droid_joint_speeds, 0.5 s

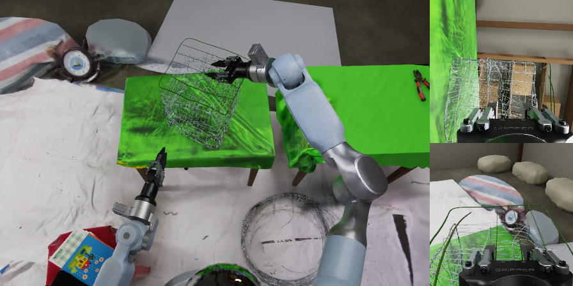R joints 22 68 -38 52 48 -30 -43, 761 32 315, 41 75 -52, 89 -46 5, 42. L joints 80 -61 -24 -123 -118 -7 -11, 506 188 196, 97 -24 -10, 12 4 99, 36. Camera 64 11 1231, 42 1 -91, 0 -100 0

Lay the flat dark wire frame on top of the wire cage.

[-0.07, 0.01, -0.01, 0.00, -0.01, 0.06, 0.04, 1.00, 0.00, 0.00, 0.00, 0.00, 0.00, 0.00, 0.00, 0.65]
